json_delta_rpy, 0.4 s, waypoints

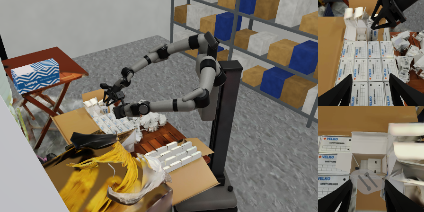R 644 -17 281, 63 34 -70, 47 -88 0, 45. L 552 193 363, 41 -77 -50, -89 -47 -1, 49. Camera 453 1586 1339, -8 -82 -56, -100 9 0

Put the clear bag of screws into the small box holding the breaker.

{"right": {"position": {"x": 30.7, "y": 18.9, "z": -15.6}, "rotation": {"roll": 0.1, "pitch": -0.1, "yaw": -0.4}, "grip": 0.46}, "left": {"position": {"x": 0.1, "y": 0.1, "z": 0.0}, "grip": 0.55}}
